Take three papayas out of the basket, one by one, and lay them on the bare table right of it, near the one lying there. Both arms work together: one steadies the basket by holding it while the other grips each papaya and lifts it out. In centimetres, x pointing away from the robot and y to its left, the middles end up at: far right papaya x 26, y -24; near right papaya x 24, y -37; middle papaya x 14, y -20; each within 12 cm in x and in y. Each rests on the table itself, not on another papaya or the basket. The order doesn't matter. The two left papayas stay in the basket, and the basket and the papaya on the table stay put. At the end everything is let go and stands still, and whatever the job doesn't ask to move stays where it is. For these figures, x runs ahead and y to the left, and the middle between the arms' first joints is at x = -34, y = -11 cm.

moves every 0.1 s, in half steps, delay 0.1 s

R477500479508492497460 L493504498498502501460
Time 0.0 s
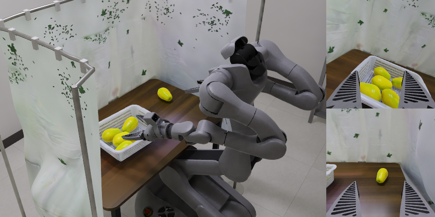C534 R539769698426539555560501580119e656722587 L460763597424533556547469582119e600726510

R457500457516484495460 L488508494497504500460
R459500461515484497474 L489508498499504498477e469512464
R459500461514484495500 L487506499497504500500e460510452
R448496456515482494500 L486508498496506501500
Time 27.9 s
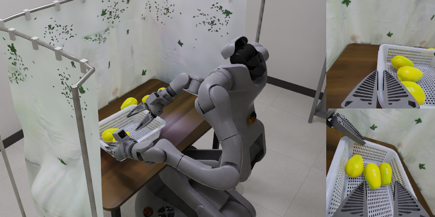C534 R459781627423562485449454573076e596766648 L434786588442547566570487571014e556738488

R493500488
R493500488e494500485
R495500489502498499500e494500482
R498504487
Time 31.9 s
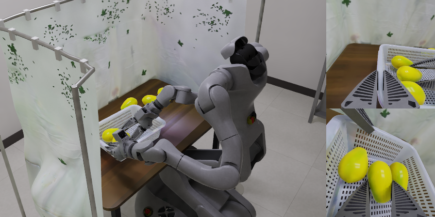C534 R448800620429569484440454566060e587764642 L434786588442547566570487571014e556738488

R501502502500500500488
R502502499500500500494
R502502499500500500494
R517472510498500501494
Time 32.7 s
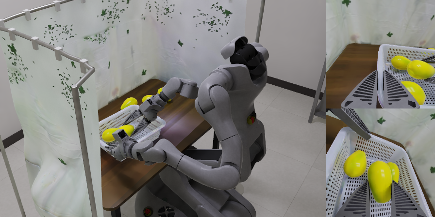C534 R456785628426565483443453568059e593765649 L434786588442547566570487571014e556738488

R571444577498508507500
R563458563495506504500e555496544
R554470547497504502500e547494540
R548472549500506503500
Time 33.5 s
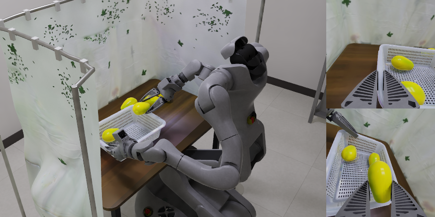C534 R474771650421560488452452573059e609764660 L434786588442547566570487571014e556738488

R537494530e536488529
R537504537500504497500
R544510547499506496500
R551516547499506496500
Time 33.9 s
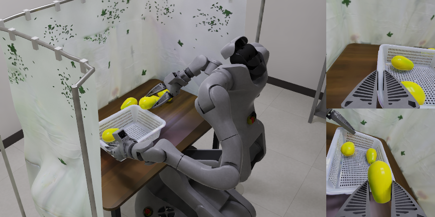C534 R482769659421561490454453576059e617762664 L434786588442547566570487571014e556738488

R540514528498504497500
R536530523498504494500e542488504
R536540533497506492500e545484507
R542546544499508491500
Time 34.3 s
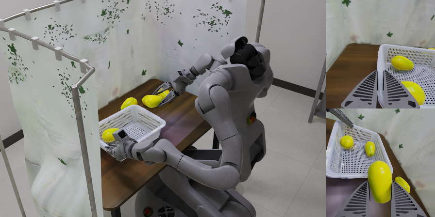C534 R491773668423563493457456579059e626760663 L434786588442547566570487571014e556738488

R531536529500506493500
R523548518499504491500
R516562523500506490500
R518568524499508488500e517492503
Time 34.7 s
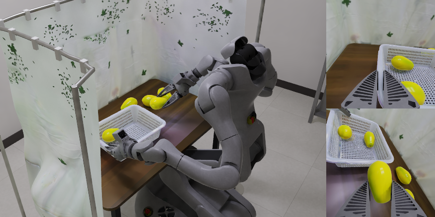C534 R496783674426568496458459581059e632758662 L434786588442547566570487571014e556738488

R513552515499506491500e514494505
R509548509498504494500
R505546504499502496500
R503542498
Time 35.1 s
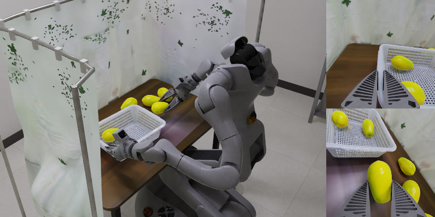C534 R497792677429571498459461582059e633758662 L434786588442547566570487571014e556738488

R502534499499500496500
R502528496
R500520503
R500516503500502500500
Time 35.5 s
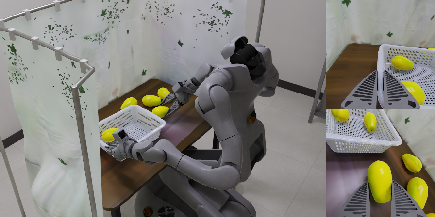C534 R498797677431572498458461582059e634758660 L434786588442547566570487571014e556738488

R502516499
R500514497
R500514497500500497500
R500514497
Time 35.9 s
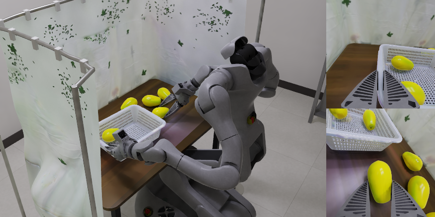C534 R498800677431572498458462582059e635758659 L434786588442547566570487571014e556738488

R499512506
R499508506
hold
hold
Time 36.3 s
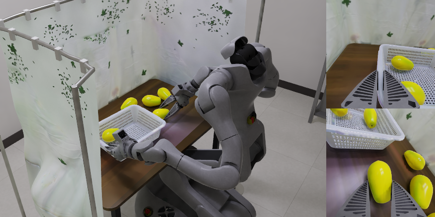C534 R498801677432573499458462582059e634758659 L434786588442547566570487571014e556738488

hold
R500500500500502500518 L500500500500500500537
R499500498500502500518 L500498500500500500537
R512484499500500500512 L504484495500500500522
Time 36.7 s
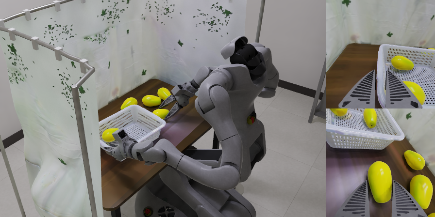C534 R498802677432573499458462583074e635758659 L434786588442547566570487571046e556737488

R526466501 L508470487
R538450497 L514460482
R541442492 L519454479
R536430491 L521448477
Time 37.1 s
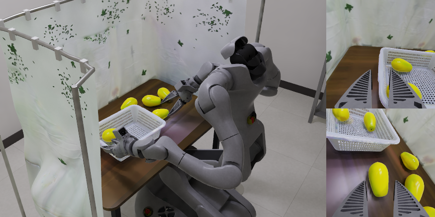C534 R503791678431572499459461582076e637756662 L435777584441547566569487571049e558735487

R531424488 L522444476
R515452494 L516468488
R502482499 L507494500
L504502502
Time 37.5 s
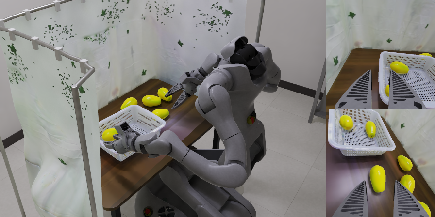C534 R507782677431573499458462582076e638754665 L437770580441547566569487571049e561733486

hold
hold
hold
hold
hold
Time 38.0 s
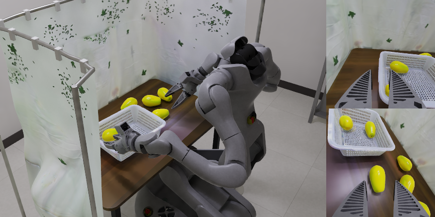C534 R507782677431573499458462583076e637754666 L438770581442547566569487571049e561733486

hold
hold
hold
hold
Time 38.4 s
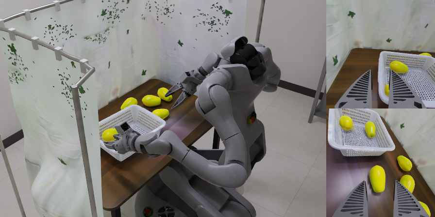C534 R507782677432573499458462583076e637754666 L438770581442547566569487571049e561733486

hold
hold
hold
hold
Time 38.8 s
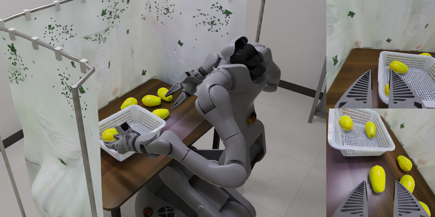C534 R507782677432573499458462583076e637754666 L438770581442547566569487571049e561733486

hold
hold
hold
hold
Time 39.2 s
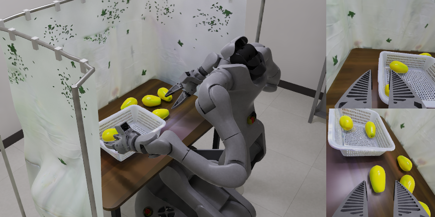C534 R507782677432573499458462583076e637754666 L438770581442547566569487571049e561733486

done
